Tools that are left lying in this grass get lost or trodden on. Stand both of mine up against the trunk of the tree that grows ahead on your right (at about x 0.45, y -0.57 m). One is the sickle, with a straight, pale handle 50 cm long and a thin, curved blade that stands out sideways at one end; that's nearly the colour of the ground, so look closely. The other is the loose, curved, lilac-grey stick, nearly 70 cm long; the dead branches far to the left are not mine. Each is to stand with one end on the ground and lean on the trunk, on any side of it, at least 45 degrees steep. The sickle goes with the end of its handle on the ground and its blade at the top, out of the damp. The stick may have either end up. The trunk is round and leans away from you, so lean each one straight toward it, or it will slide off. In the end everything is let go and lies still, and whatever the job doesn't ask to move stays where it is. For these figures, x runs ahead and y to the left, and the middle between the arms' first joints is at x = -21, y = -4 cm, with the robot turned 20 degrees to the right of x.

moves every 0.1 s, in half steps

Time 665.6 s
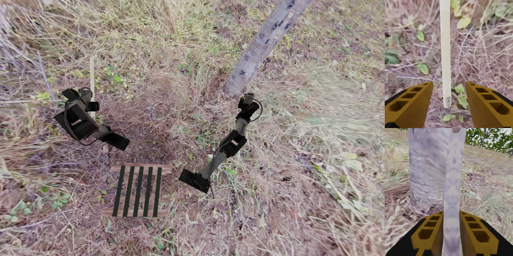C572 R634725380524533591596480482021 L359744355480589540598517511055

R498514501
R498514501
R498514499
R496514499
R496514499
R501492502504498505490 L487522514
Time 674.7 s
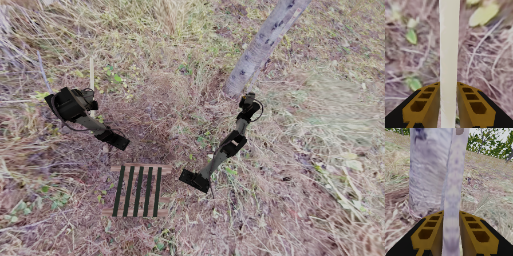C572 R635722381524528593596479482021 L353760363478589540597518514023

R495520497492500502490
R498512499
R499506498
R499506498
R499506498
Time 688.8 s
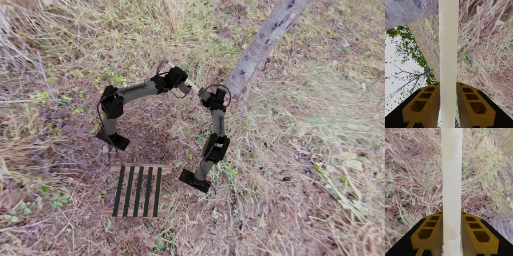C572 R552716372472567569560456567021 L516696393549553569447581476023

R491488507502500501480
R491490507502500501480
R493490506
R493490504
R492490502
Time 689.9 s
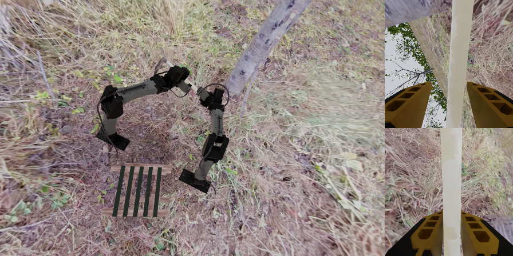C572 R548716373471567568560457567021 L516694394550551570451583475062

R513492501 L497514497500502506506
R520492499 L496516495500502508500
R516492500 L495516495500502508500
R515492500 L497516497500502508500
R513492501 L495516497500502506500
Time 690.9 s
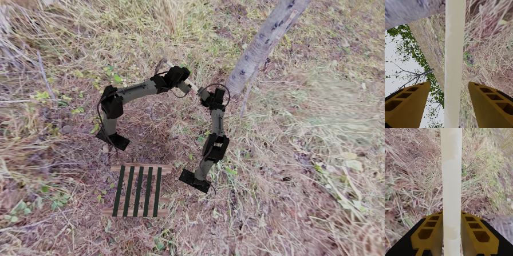C572 R550716373471567569560456567021 L516695393549552570448582476066

L498508501
R500496500 L498506501
R500496500 L498504501
hold
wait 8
L486486479
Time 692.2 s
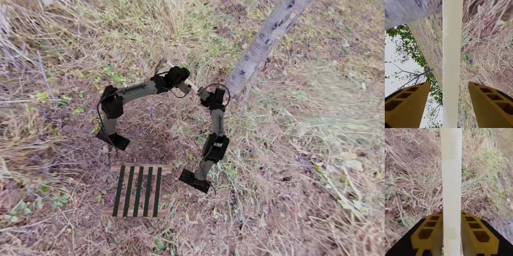C572 R550716373471567569560456567021 L516696393549553570447581475066

L470472459
L472462460
R504492507502508506490 L470426452506500490500
R510486514505514509490 L464416446507500488500
R510488512503514510490 L469434455506498490500
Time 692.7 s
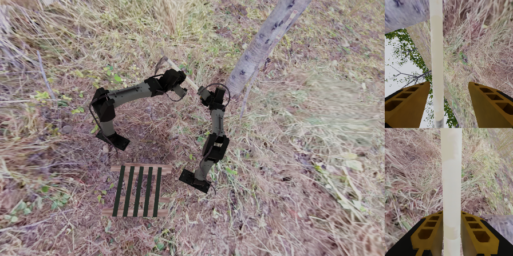C572 R550714374472564571562455565021 L509693384549555568445580475066

R517486516503522518490 L464438458506496492500
R525480524504530524490 L450450456503496495500
R524484520504528522490 L457460464503496497500
R529488521501532525490 L454446463504496493500
R533486528504536528490 L447444459504496493500
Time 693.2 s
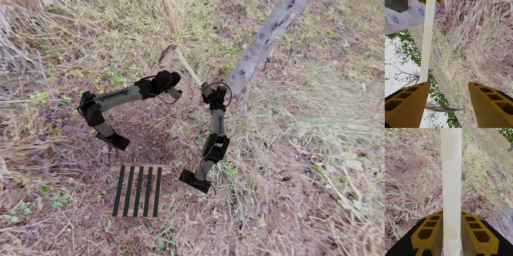C572 R552709379474556579575460553021 L501687376549555568445580475066

R530492525502532522490 L455456465505496495500
R535494528503536526490 L455448465506496492500
R540498532502540529490 L449452458505496495500
R537506527501534525490 L457462466503496495500
R539514529499538527490 L455452465504496493500
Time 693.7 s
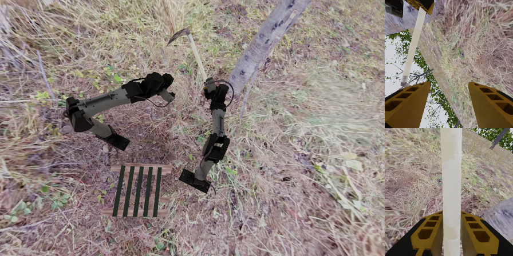C572 R556701384480546587588469537021 L491680369549554568446580476066

R544518533500542529490 L447454459502496493500
R541524528498536523490 L455464465503496495500
R544522531499538525490 L476466482504496493500
R547514537504542528490 L493480496503496495500
R557508542509548533490 L498494499
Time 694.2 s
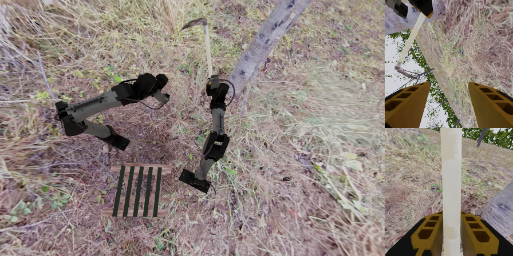C572 R561698389489537592597482518021 L485676364550553568447581476066

R562508543510550537490 L498492499
R566514542510552537490 L498492499
R570520543511552539490 L499492498
R578530541513552538490 L499494498
R582536540515552537490 L498494501
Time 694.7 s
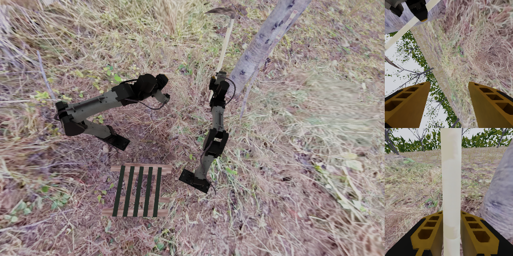C572 R568694397503526597600502497021 L485676364549553569447581475066

R587546538514552536490 L498494501
R595552536515554533490 L498494501
R590556527514550529490 L500494500
R582556519511546526490 L500494500
R569554510507538519490 L500494500
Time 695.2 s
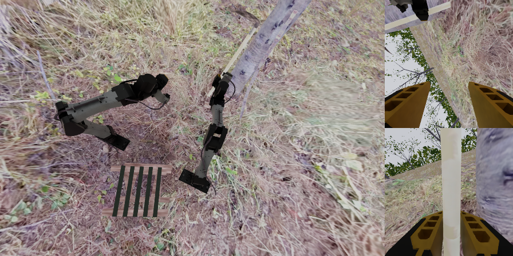C572 R580699404522516596593525475021 L485676364549553569447581475066

R558548507506532515490 L500494500
R544552500502526508490 L500494500
R536558496499522504490 L500496500
R529568494495518504490
R526582491490516503490
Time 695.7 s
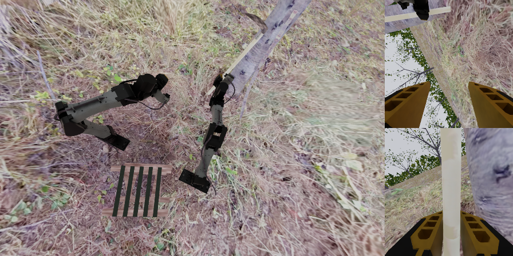C572 R583700405527510596590532471021 L485675364549553569448582475066

R525590491486516502490
R525600491482516503490
R526600491482516503490
R526590491484516502490
R526588491484516502490
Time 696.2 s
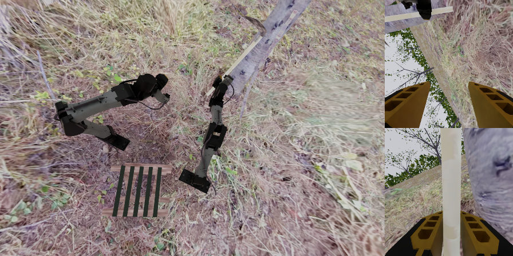C572 R583703405527512596590533471021 L485675364549553569448582475066

R528588490483516505490
R528586490482516503490
R531586491483516505490
R534586495481516505490
R531580493483514505490
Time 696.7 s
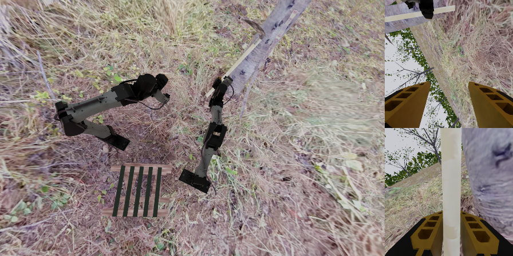C572 R583709405527517595588535468021 L485675364549553569448582475066

R530564496488514501490
R526546497491514498490
R524538496493512498490
R524536496493512498490
R522536496493512498490
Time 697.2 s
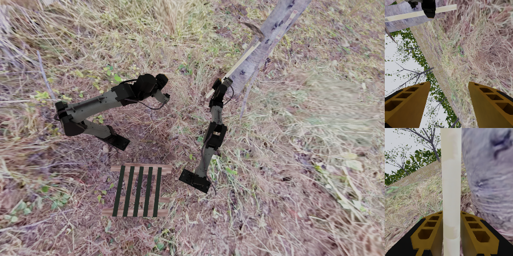C572 R584712405528520594587536466021 L485675364549553569448582475066

R522534496493512498490
R518524497495510497490
R513516496496508499490
R512514497498506501490
R508512498
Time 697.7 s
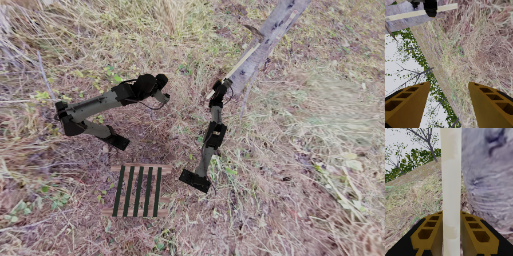C572 R586714405532521593587533463021 L485675364549553569448582475066

R506510498
R504508499
R503508497
R503508497
R501508498
R501508498
R501508498
R501506498
R501506498
R501506498
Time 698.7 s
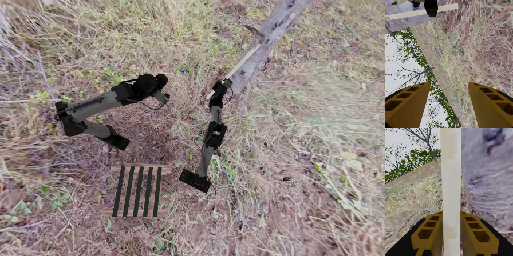C572 R587715405533521592586534462021 L485675364549552569448582475066

R501506498
R501504498
R499504498
hold
hold
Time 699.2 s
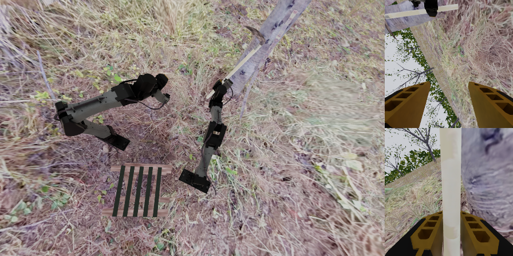C572 R587715405533521592585535461021 L485675364549552569448582475066

hold
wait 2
R496496501
R496496501
R496496501499498498540
R496496501499498498540
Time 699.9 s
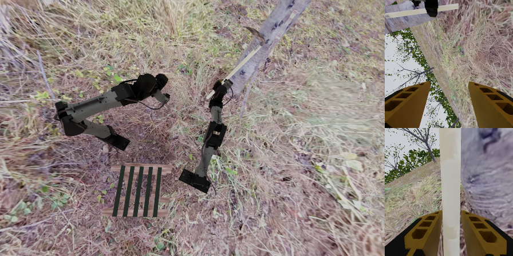C572 R588716404534521592585535460045 L485675364549552569448582475066

R494496502499498498534
R490496503499496498507
R487496504
R487496504
R488496503
R492496502
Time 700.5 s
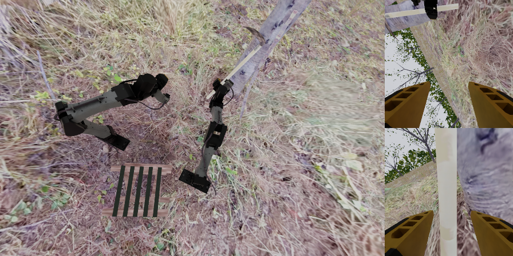C572 R589716404534521591585534460065 L485675364549552569448582475066

R494496502
R496496501
R496496501
R496496501
R496496501
R496496501
R496496501
R496496501
R498496501
R498496501
R498496501
R498496501
R498496501
R498496501
R498496501
R498496501
R498496501
R498496501
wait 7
R499486488
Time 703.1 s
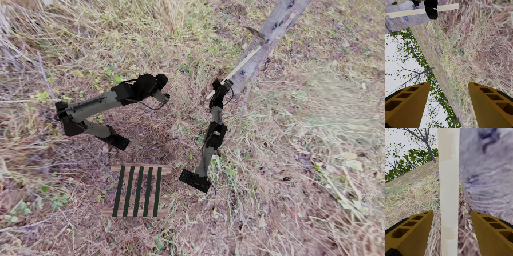C572 R588716404534522592585534461065 L485675364549552569448582475066

R499474473
R497460459
R497450451
R494444433
R489446416
